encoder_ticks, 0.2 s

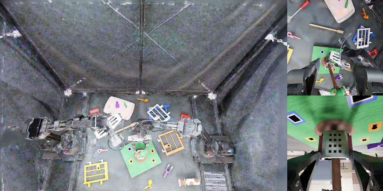R joints -12 31 -8 38 82 61, -39 -10 88, -65 -6 -75, 9 -100 0, 52. L joints 3 -12 -5 10 91 54, 52 134 337, 17 -25 -95, 60 -74 31, 63. Camera -197 -1 1249, 44 -2 -90, 2 -100 3
1910,2405,1960,2485,2987,2739,52,2077,1908,1996,2164,3087,2663,63

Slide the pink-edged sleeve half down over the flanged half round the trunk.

1909,2417,1965,2488,2980,2732,11,2077,1908,1996,2164,3087,2663,63
